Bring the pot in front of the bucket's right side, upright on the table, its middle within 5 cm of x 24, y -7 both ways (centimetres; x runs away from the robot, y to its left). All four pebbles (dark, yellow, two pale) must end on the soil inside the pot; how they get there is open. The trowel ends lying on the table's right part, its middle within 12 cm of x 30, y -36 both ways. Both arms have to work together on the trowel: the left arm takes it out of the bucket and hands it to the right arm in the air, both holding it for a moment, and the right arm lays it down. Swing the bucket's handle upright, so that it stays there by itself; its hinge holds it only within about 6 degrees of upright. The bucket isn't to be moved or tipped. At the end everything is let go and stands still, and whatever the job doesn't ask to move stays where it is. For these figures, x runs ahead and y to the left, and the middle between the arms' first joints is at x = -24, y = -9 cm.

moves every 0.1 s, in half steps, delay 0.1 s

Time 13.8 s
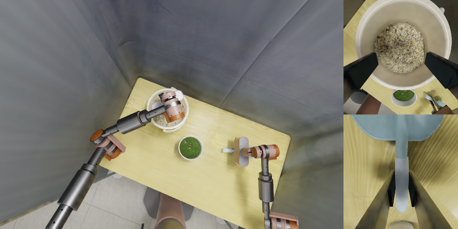C580 R594776244499600501493501400018e613720166 L497727300494599511587500549077e434682257

R503520501 L497500503
R500506500 Le501506497
R501498502500502500518 Le503506497
R503498501500502500518
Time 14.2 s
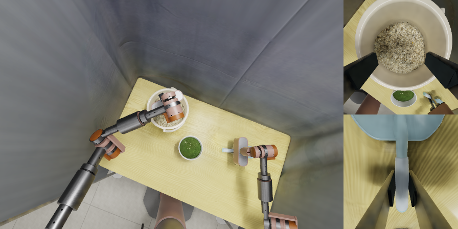C580 R595780244499600501492500400021e613721165 L497727301494599511587500550077e433682257

R503498501500502500510
hold
hold
hold
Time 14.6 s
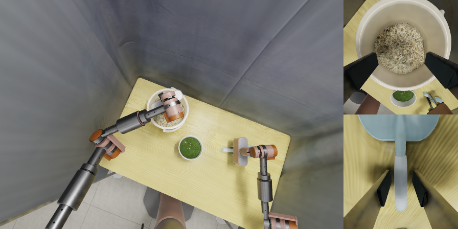C580 R595780244500600500492500400035e613721165 L496727301494599511587500550077e433682257

hold
hold
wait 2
R501482502 L504504505501486496490
R500466500 L510506511504472492490
